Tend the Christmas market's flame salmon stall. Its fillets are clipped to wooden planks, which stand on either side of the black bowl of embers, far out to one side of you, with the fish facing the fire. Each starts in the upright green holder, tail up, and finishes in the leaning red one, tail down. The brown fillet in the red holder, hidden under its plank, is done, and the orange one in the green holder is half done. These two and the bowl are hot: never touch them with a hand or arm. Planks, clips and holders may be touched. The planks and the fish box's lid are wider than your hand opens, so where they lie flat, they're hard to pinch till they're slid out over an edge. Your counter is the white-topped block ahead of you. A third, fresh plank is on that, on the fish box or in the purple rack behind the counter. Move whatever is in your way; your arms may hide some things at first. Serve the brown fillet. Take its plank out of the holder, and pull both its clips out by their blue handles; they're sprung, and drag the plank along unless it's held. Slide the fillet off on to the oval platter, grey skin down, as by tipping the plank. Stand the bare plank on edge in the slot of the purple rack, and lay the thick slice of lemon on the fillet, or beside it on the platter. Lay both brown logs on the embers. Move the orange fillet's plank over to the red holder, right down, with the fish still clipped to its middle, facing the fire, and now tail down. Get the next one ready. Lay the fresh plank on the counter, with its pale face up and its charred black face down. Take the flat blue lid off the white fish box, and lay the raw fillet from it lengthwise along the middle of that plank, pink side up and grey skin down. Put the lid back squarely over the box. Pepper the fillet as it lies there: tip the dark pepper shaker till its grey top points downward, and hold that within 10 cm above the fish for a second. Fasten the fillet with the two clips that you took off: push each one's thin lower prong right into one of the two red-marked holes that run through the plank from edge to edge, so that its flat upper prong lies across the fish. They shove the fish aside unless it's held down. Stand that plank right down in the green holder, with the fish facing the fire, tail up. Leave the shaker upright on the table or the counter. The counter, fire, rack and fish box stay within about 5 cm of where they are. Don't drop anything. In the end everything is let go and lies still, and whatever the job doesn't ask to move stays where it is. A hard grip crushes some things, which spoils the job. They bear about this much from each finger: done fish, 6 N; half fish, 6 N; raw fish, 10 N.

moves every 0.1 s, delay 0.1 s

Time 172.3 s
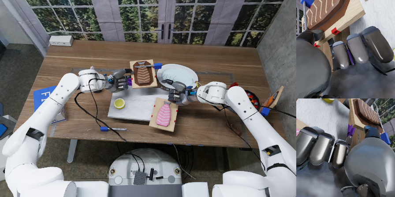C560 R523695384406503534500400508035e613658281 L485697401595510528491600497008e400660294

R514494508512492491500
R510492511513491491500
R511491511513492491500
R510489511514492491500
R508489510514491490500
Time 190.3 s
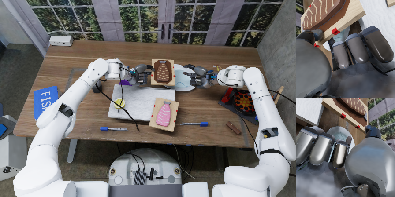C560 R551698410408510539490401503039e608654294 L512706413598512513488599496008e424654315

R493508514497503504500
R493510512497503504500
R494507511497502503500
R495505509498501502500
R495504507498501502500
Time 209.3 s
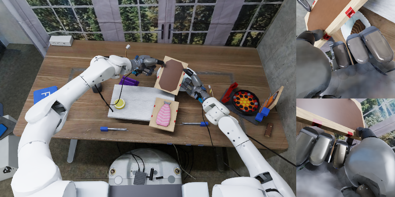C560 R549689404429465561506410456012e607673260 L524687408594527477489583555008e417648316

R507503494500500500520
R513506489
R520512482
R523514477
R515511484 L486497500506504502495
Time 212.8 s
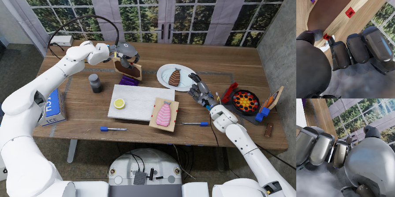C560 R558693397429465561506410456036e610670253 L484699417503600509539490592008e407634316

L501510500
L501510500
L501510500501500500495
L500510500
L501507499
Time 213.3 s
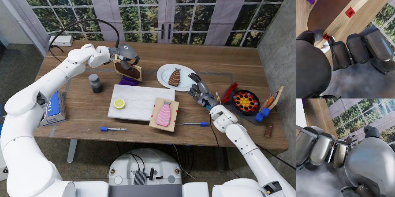C560 R558693397429465561506410456036e610670253 L484703418503599511539489592008e408636316

L500504499
hold
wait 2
L500504501500499500495
L500507501500498500495
L501507500
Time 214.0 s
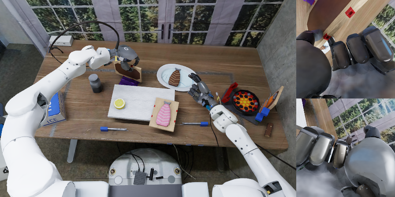C560 R558693397429465561506410456036e610670253 L484705418503599511538489592008e408636316

L502508498
L502508499499499500495
L500508500
L500508500
L500508500
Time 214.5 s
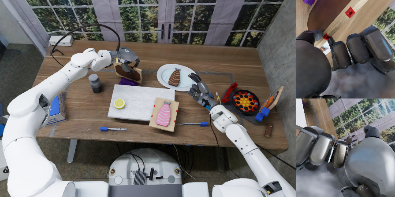C560 R558693397429465561506410456036e610670253 L484708418503599510536490593008e409638316

L500509499
L500500500500500500495
L500500500
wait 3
L499493498
L497486496498499501495
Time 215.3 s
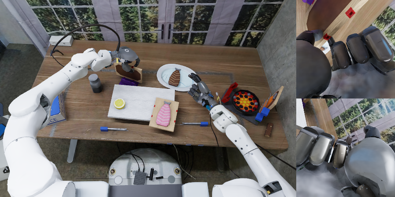C560 R558693397429465561506410456036e610670253 L485708418503599511536489593008e409638316

L498487499
L500489503
L500495502
L500496502
L499497502
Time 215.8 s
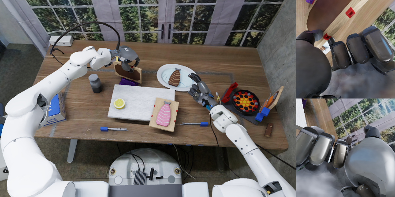C560 R558693397429465561506410456036e610670253 L484705417502600509536491593008e408637316

L499497502
L499497502
L500498502
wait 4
L501502499501500499495
L501506499
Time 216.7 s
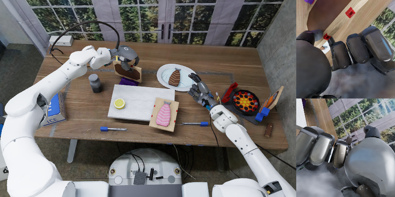C560 R558693397429465561506410456036e610670253 L484704418503600510535490593008e408637316

L499509498501499499495
L498511498
L499512497
L499511498
L499512498
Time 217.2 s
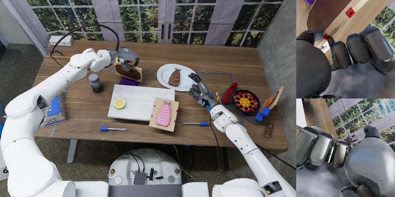C560 R558693397429465561506410456036e610670253 L484706418504599512535488593008e408638315

L499512498
L500512497
L500513497
L499515496
L500500500500500500495
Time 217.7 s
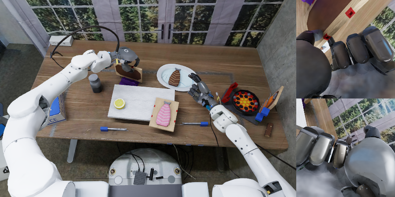C560 R558693397429465561506410456036e610670253 L485708419505599513534486593008e409639315

L500500500
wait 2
L499502499
L498494496
L497487492498500502495
L498488495
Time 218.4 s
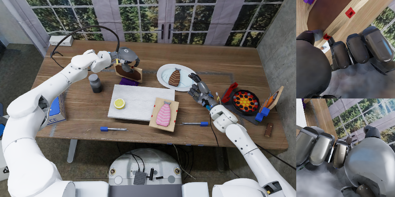C560 R558693397429465561506410456036e610670253 L484707418504599511534488593008e408639315

L500492500
hold
hold
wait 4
L499502499500501499495
L499505498500503499495
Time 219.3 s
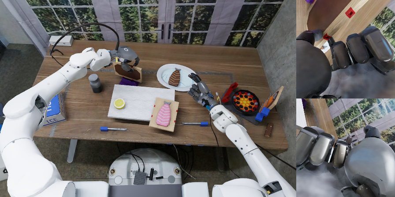C560 R558693397429465561506410456036e610670253 L484705417504599511535488593008e407637315

L498506498
L499508498499502500495
L501508498
L501508498
L501508499
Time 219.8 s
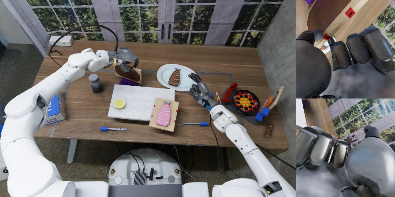C560 R558693397429465561506410456036e610670253 L483707416505599510538488592008e407638315

L501510498
L501509498
L501510497
L501510498
L501510497
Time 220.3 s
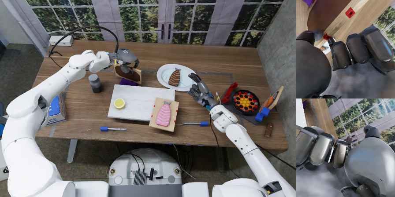C560 R558693397429465561506410456036e610670253 L484709417505599511538488592008e408639315

L501511497
L501512497
L501510497
L501510498
L501511498
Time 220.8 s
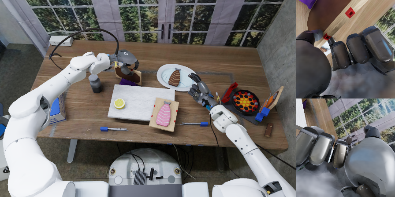C560 R558693397429465561506410456036e610670253 L484712417505599511538488592008e409640315

L501510497
L501510497
L501511498
L501510497
L501507497
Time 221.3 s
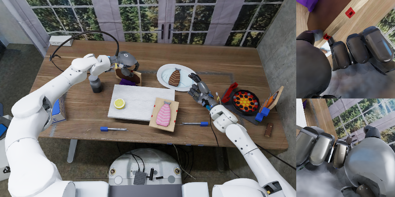C560 R558693397429465561506410456036e610670253 L483715417505599511538488592008e410641315

L501505498
L501504498
L502504497
L502504497
L501503498
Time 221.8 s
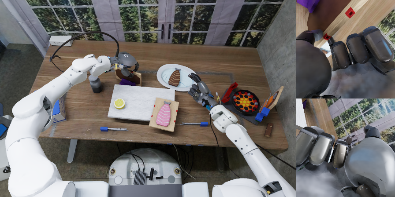C560 R558693397429465561506410456036e610670253 L483716417505599511538488592008e411641315

L501502498
L501502498
L501502498
L501502499
L500500500
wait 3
R495500498503496494540 L500500500500500500531
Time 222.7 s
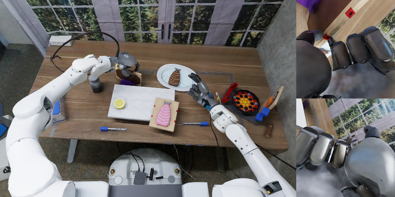C560 R558693397429465561506410456036e611669253 L484716417505599511538488592008e411641315

R490500495506492488540 L500500500500500500531
R488501495507491485519 L499492499500500500519
R487501495508491485500 L498482500
R486501495508491486500 L497469501
R485502495507491486500 L497460502
